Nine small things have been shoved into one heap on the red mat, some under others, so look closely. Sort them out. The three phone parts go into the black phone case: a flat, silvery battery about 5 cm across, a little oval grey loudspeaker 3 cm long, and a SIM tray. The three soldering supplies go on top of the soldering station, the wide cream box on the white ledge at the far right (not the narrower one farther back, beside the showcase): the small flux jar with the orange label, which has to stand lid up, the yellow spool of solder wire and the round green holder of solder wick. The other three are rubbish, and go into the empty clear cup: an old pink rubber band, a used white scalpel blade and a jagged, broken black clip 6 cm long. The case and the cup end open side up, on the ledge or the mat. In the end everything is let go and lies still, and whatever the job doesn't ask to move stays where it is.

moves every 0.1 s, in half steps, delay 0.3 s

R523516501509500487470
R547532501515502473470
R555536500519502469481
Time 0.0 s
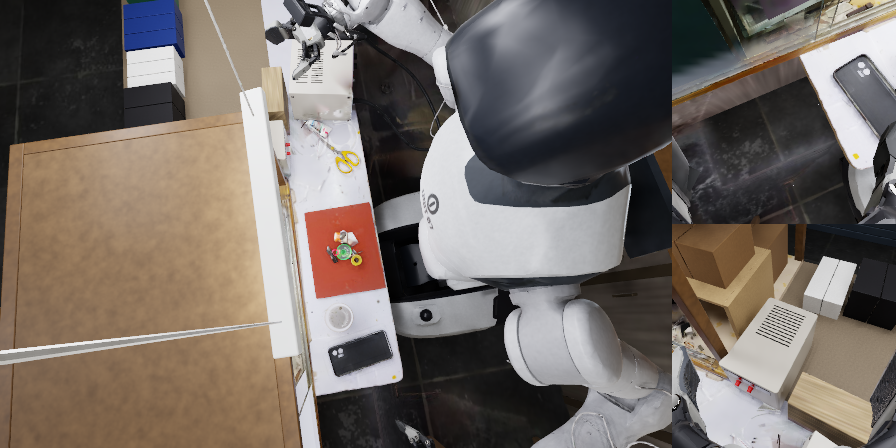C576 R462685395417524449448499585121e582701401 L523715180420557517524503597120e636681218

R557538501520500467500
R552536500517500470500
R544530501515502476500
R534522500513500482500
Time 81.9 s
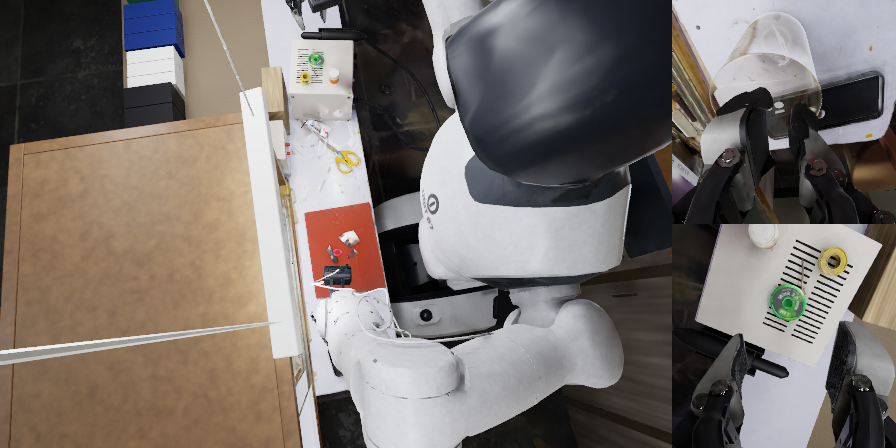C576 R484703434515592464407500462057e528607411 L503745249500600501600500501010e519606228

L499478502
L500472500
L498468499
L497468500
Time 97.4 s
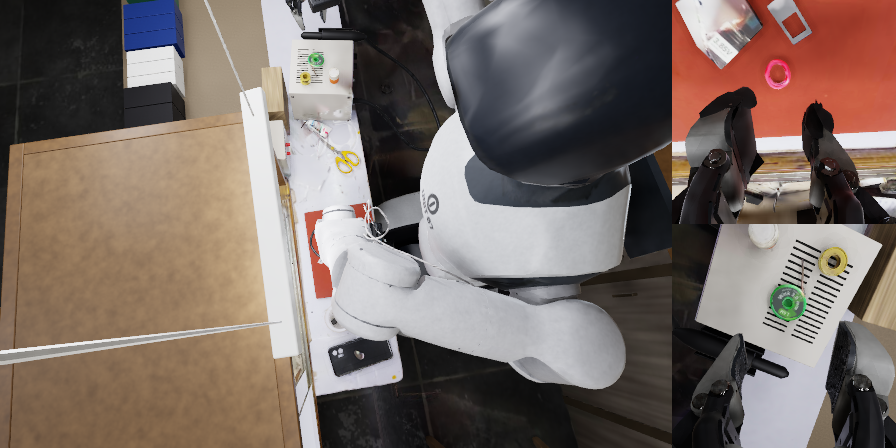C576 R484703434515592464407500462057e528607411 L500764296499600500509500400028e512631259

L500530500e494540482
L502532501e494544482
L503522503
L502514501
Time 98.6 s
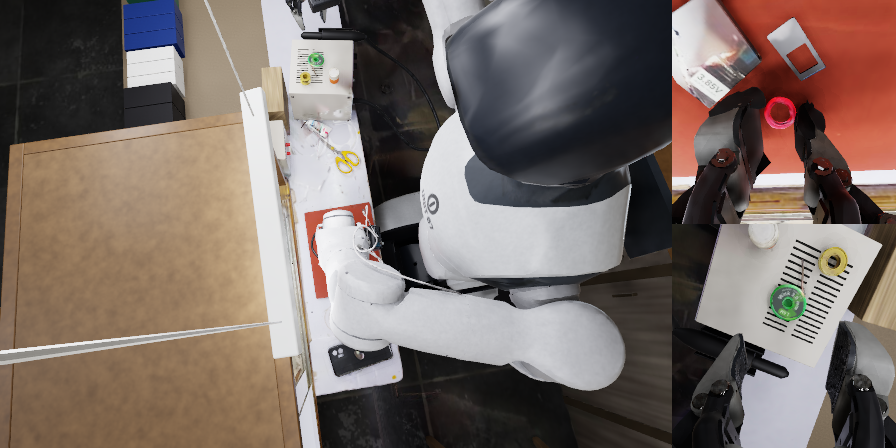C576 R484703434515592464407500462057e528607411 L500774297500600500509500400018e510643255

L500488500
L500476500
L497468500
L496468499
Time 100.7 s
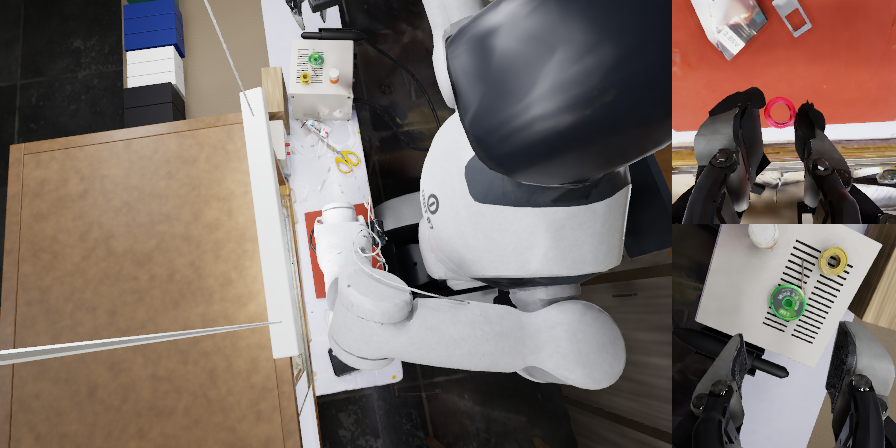C576 R484703434515592464407500462057e528607411 L500758296500600500509500400018e510631250

L496496489500496500490e499496492
L486486461499484502490e499482473
L474472425497468503490e503462450
L469458392497456503490e508446428
L473446372497446503490e518434411
L484436368497438503490e531430403
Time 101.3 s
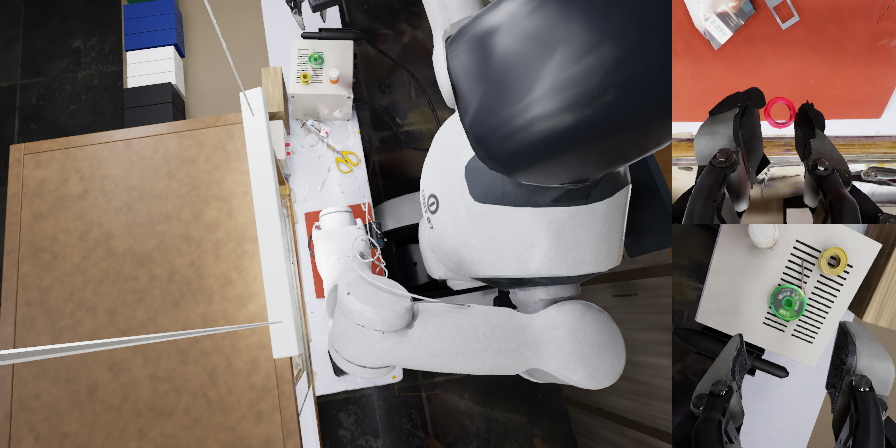C576 R484703434515592464407500462057e528607411 L499756291500600500517500402018e510628245

L501432375499436504490e543430400
L515432390500438503490e552434402
L528438408503442500490e558446410
L531448432506452500490e556458425
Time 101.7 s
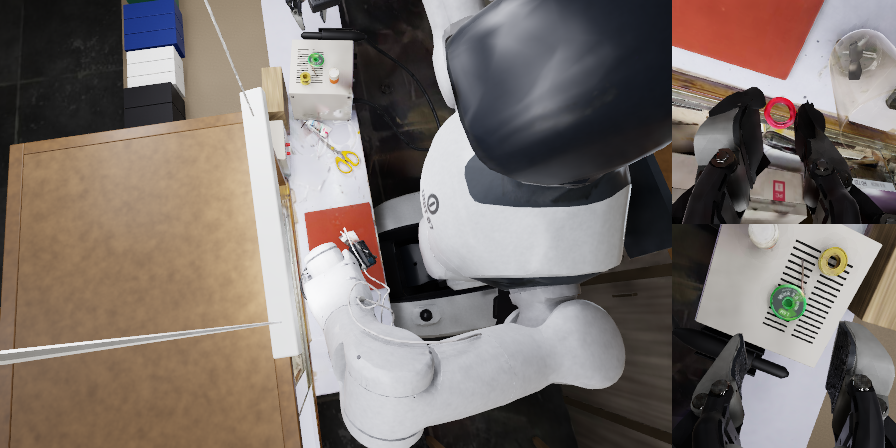C576 R484703434515592464407500462057e528607411 L495745267499600498556499417018e515616228

L532462453504464498490e547470445
L522478474501478498490e529484469
L508492491500492500490e510494488
hold
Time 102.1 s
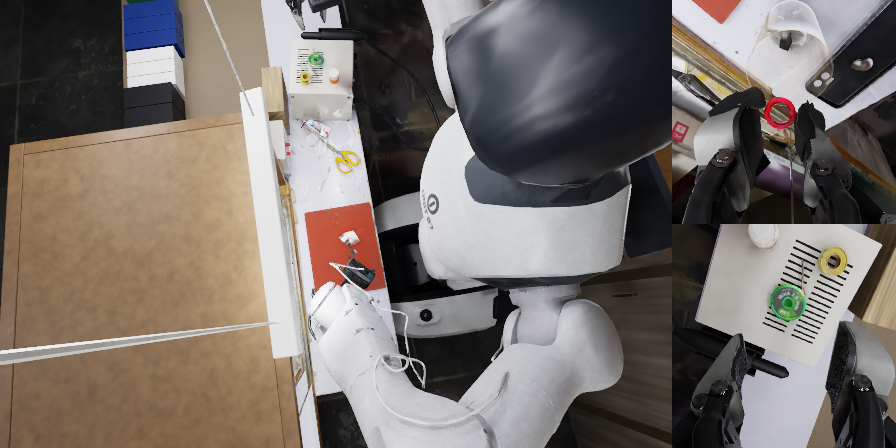C576 R484703434515592464407500462057e528607411 L500734251500600500581500442018e524606212

hold
hold
hold
L498512499
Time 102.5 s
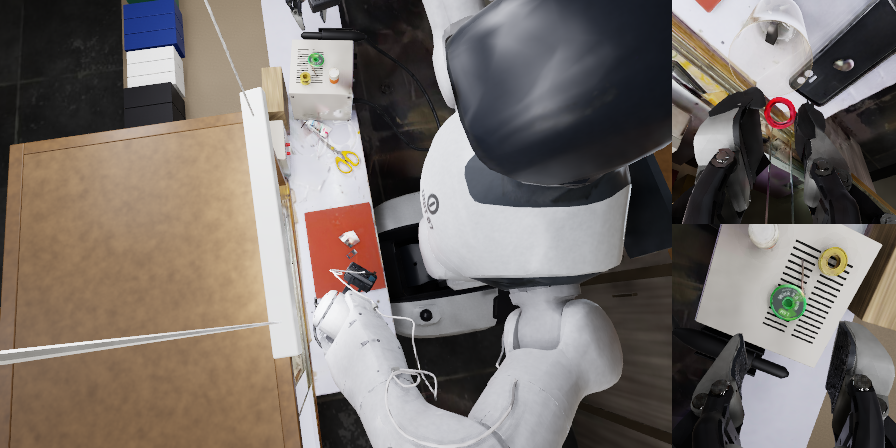C576 R484703434515592464407500462057e528607411 L503732248500600500586500450018e528605208

L500524500
L501532498
L503532500
L501528498
L501528498
L501530498
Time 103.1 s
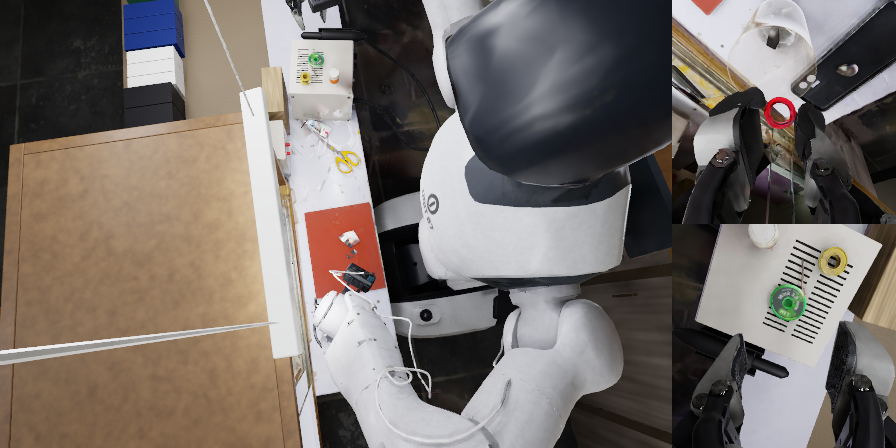C576 R484703434515592464407500462057e528607411 L502736248500600501587500450018e526607209

L503532500
L503532500
L503528500
L501528498
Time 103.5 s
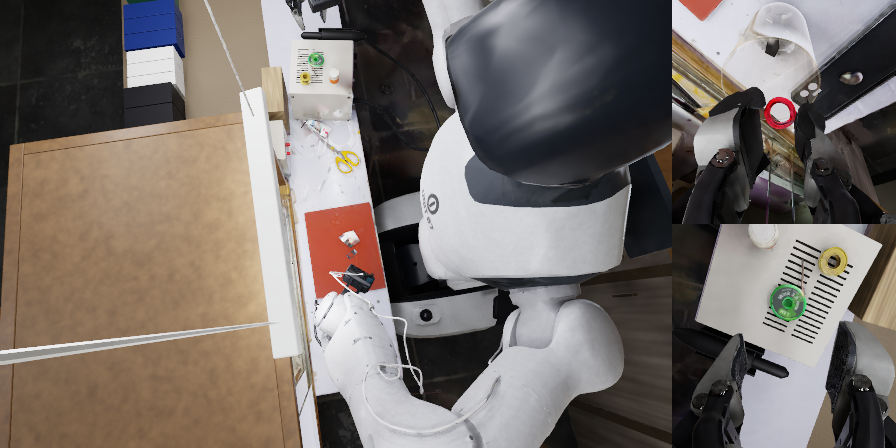C576 R484703434515592464407500462057e528607411 L502741248500600501587500450018e523611209

L501530498
L503532500
L503532500
L501528498
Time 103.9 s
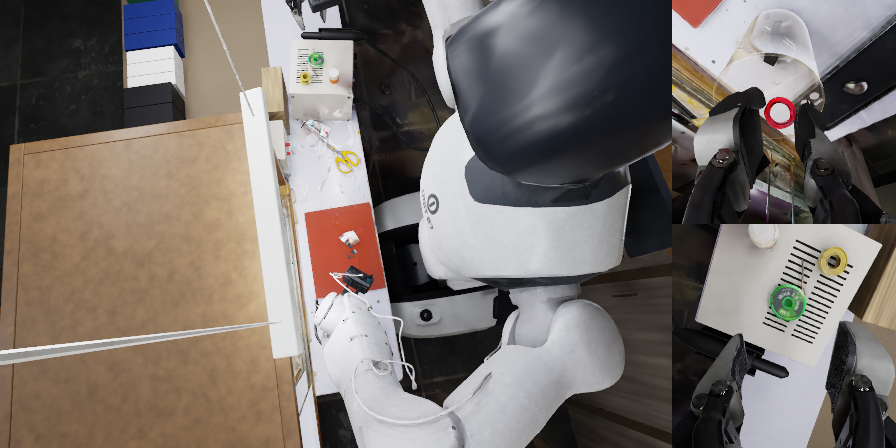C576 R484703434515592464407500462057e528607411 L502746248500600500587500450018e521616210

L503516500500500500514
L502506501500500500507
hold
hold
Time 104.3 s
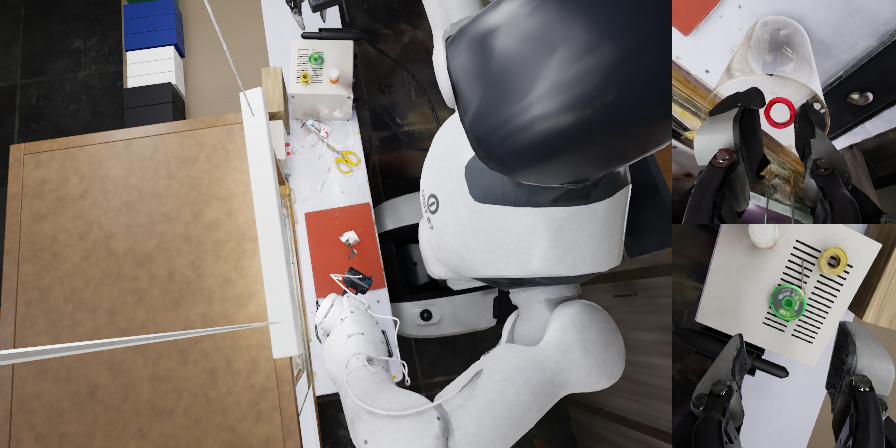C576 R484703434515592464407500462057e528607411 L502751247500600500587500450018e519619211

hold
hold
hold
L500488500
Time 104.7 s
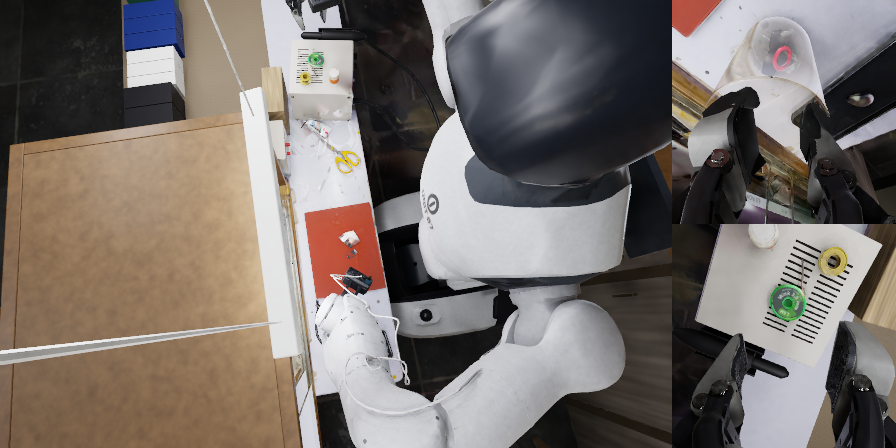C576 R484703434515592464407500462057e528607411 L502752248500600501587501450025e519620211

L500476500
L497468500
L497468500
L497468500
L497468500
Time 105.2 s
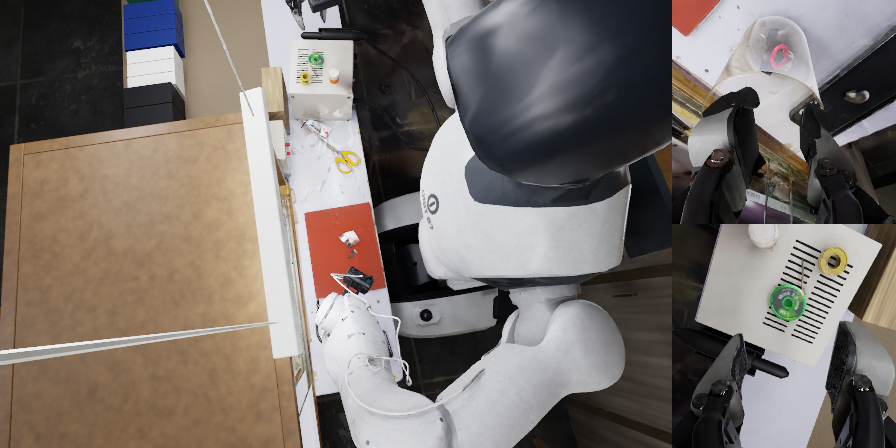C576 R484703434515592464407500462057e528607411 L503750248500600500587500450025e519618211

L497470500
L499470502
L499470502
L497468500
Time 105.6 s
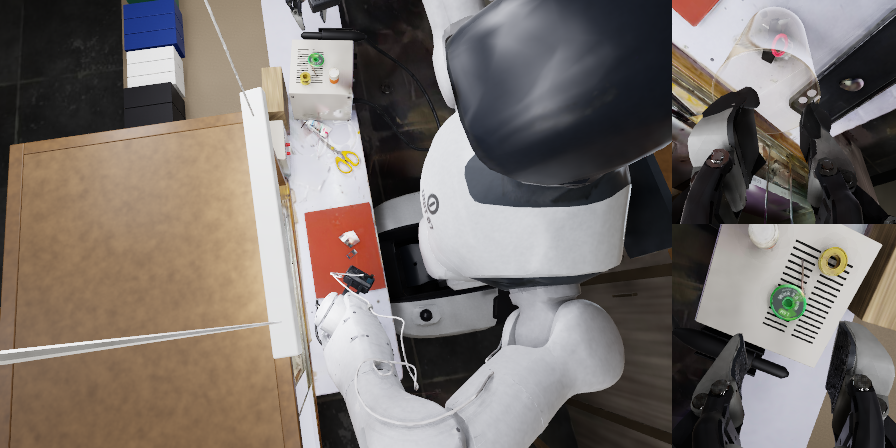C576 R484703434515592464407500462057e528607411 L503744247500600500587500450025e521614210

L499468502
L499468502
L499468502
L497470503
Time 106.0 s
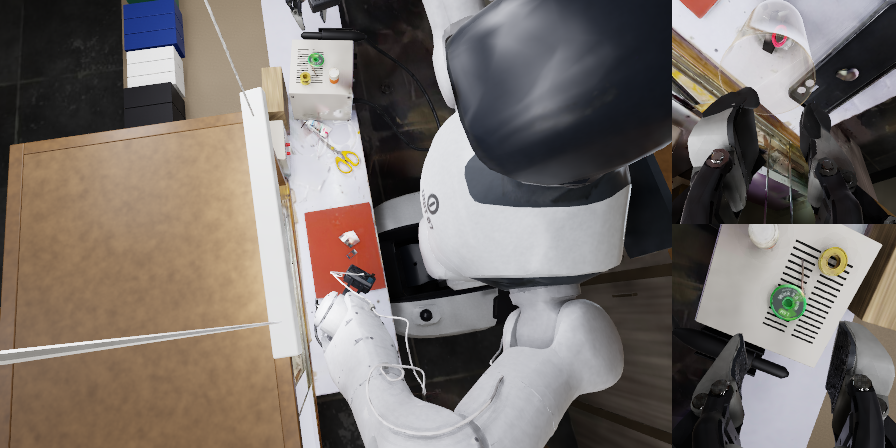C576 R484703434515592464407500462057e528607411 L503739247500600500587500450025e524609209

L497482503
L499492502
hold
hold
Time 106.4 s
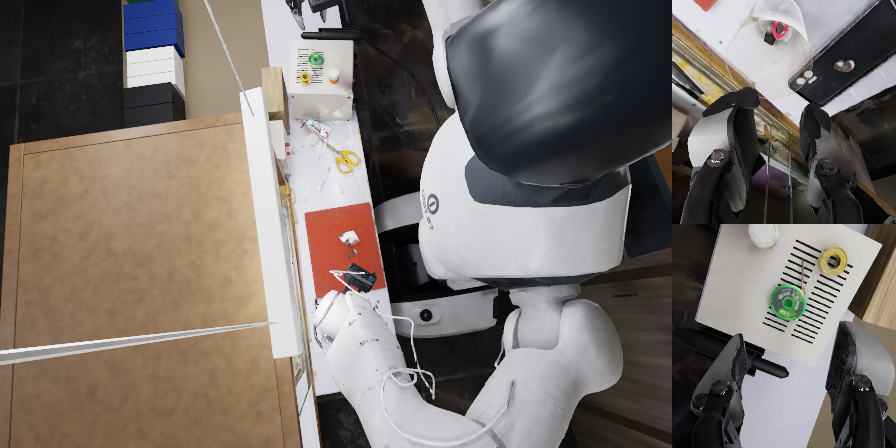C576 R484703434515592464407500462057e528607411 L503733247500600500587500450025e527605208

hold
L498500506502498501500e499502502
L490508521503492503500e489508509
L478516541507486504500e477516520
L469526561510478506500e468524531
L463532574512472510500e462534539
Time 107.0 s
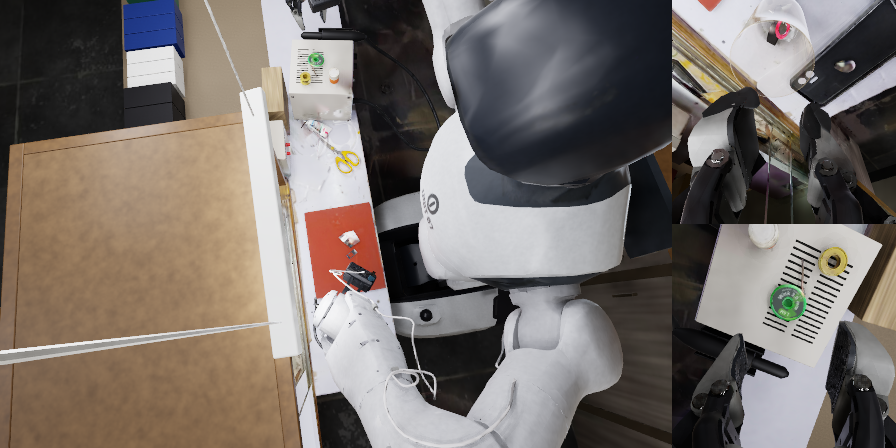C576 R484703434515592464407500462057e528607411 L502732248499600501588501452025e527605209

L466538586512466510500e458542546
L468544596512460508500e455552553
L475548600512456505500e457560560
L485550600509452502500e461564561
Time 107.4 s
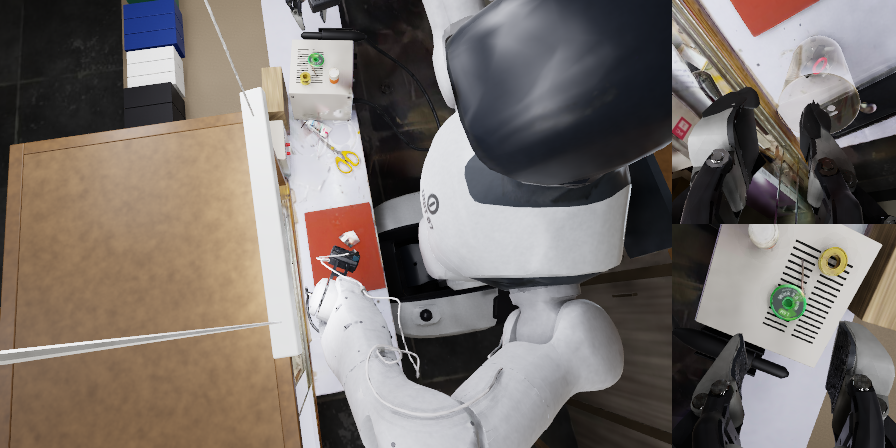C576 R484703434515592464407500462057e528607411 L495737261493599508595510470025e521610215

L502550599507448498500e465568565
L520550596505448494500e473570566
L537548586501448490500e480570564
L552542578498450487500e487566562
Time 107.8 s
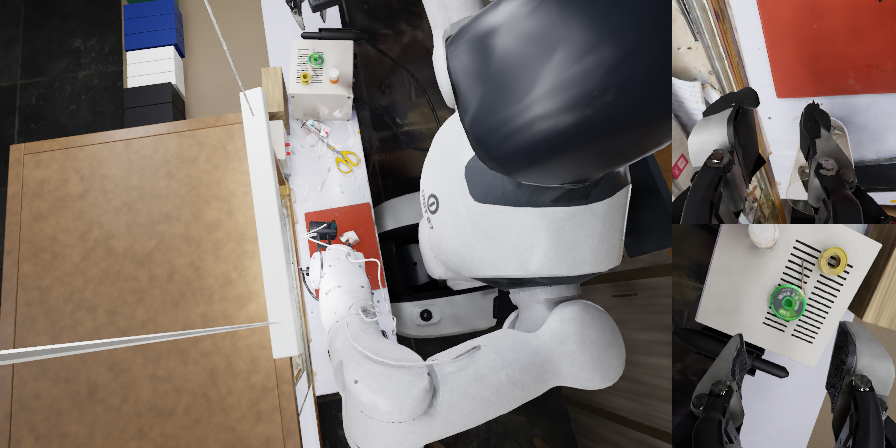C576 R484703434515592464407500462057e528607411 L491746281485598511599514506025e513622227

L562536572496456483500e493560557
L567528563494462482500e497554550
L562520550495468485500e500544540
L553514537495478488500e501532530
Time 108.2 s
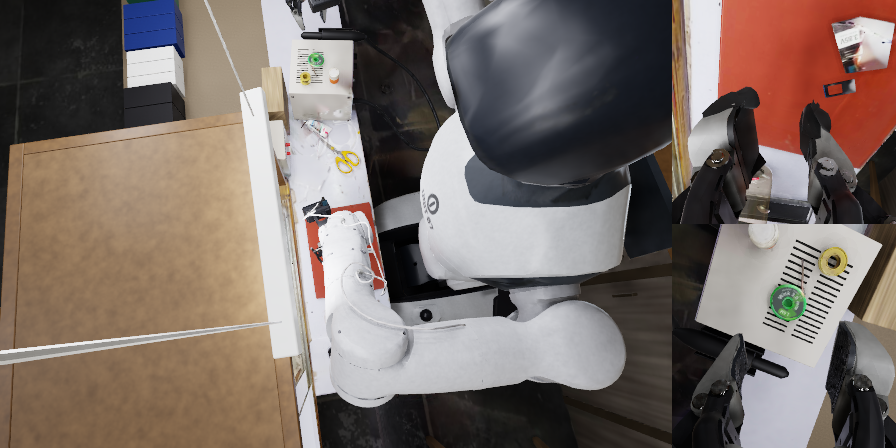C576 R484703434515592464407500462057e528607411 L498755297489599505590507543025e509635239

L533508523497488492500e503520518
L514504512e501508508
L503502503
hold
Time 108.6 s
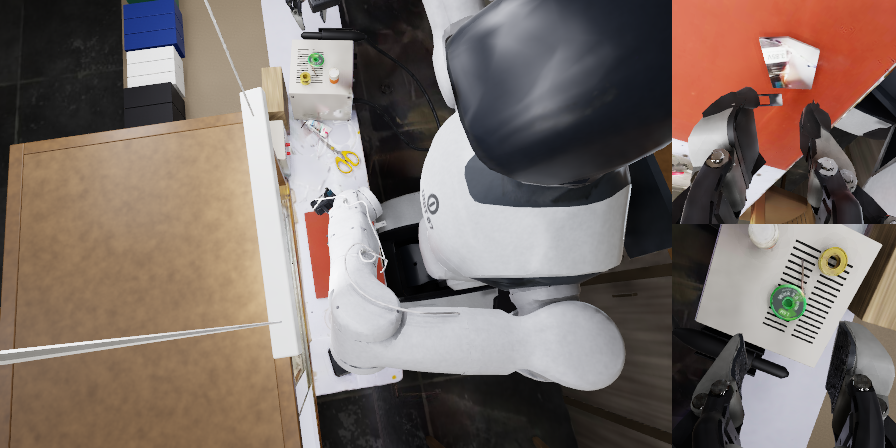C576 R484703434515592464407500462057e528607411 L509759306499600500579501561025e509642247

hold
hold
L503512500500500500530
L501524498500500500530
L503530497500500500519
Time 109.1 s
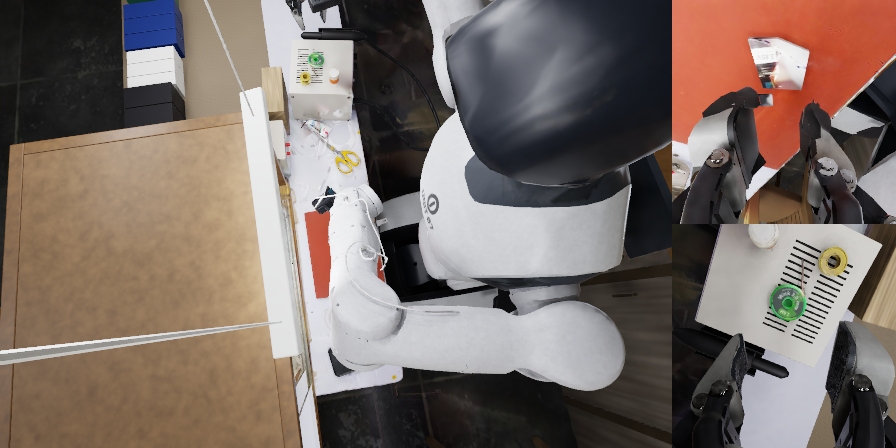C576 R484703434515592464407500462057e528607411 L510759306500600500579500562025e509644247

L503530497e503502524
L504520498e504490527
L495520496
L494524498
